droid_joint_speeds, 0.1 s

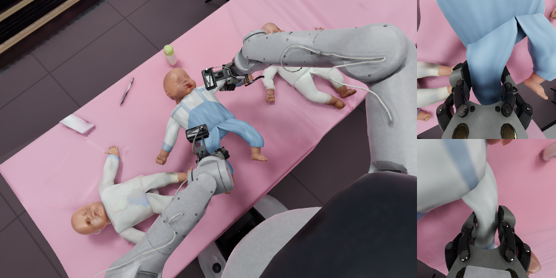R joints 24 -57 -63 -69 -7 -30 8, 548 -274 122, 28 32 -91, 91 -38 15, 42. L joints 39 -76 -19 -106 44 57 -72, 345 -77 152, 33 -31 -89, -35 -92 19, 63. Camera 239 29 924, 20 -15 -97, -62 -79 0

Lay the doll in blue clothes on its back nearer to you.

[-0.38, -0.07, 0.02, 0.34, -0.08, 0.01, -0.22, 1.00, 0.31, -0.14, -0.02, 0.31, 0.03, -0.20, 0.36, 0.81]
